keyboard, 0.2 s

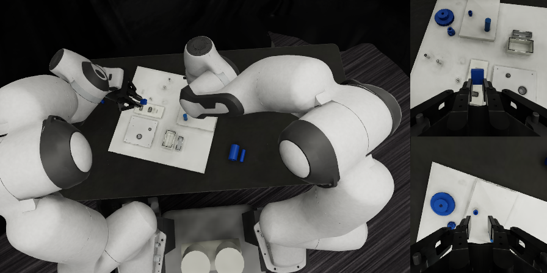R -23 978 449, -1 100 -1, 9 -1 -100, 28. L -258 983 445, 49 87 0, -6 4 -100, 16. Camera 1091, -1 95 30, 100 1 0

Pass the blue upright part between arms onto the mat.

R> f14 L> a21 f4 s1 e1 j3 x16
